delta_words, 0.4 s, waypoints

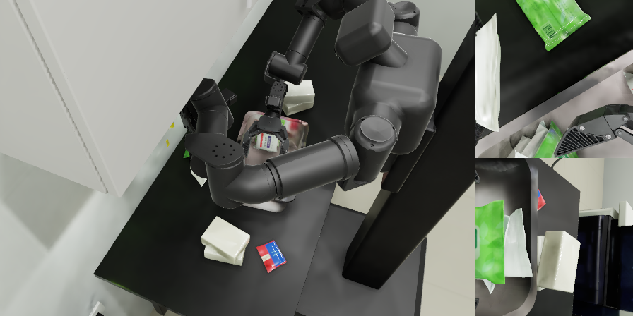R 79 1030 745, -22 47 -86, -97 0 25, 101. L -77 999 767, 12 99 8, 71 -3 -71, 70. Camera 1167, 1 80 60, 100 -1 0

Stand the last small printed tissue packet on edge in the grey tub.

R right 2 up 58 away 77 tipaway 0 L right 82 up 63 away 31 tipaway 17 ccw 5 tipright 16 close 22
